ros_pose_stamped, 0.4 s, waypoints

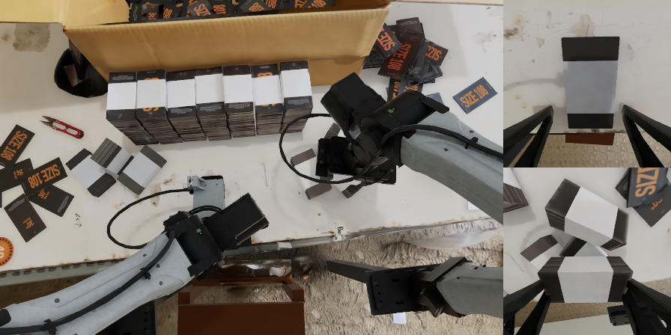R 236 -187 70, -2 -1 -100, -23 -97 1, 89. L 163 82 21, 24 2 -97, -1 -100 -2, 97. Camera 115 10 707, 22 -2 -97, -11 -99 0
right_pose: {position: {x: 0.2357, y: -0.1868, z: 0.0701}, orientation: {x: 0.993, y: -0.115, z: -0.009, w: 0.005}}
right_gripper: {position: 0.0889}
left_pose: {position: {x: 0.1628, y: 0.0822, z: 0.0209}, orientation: {x: -0.993, y: 0.008, z: -0.120, w: 0.009}}
left_gripper: {position: 0.0971}

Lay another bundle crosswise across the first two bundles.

right_pose: {position: {x: 0.2207, y: -0.1706, z: 0.1243}, orientation: {x: 0.999, y: 0.053, z: -0.006, w: 0.004}}
right_gripper: {position: 0.0752}
left_pose: {position: {x: 0.1655, y: 0.0803, z: 0.0602}, orientation: {x: -0.992, y: 0.001, z: -0.124, w: 0.002}}
left_gripper: {position: 0.0980}
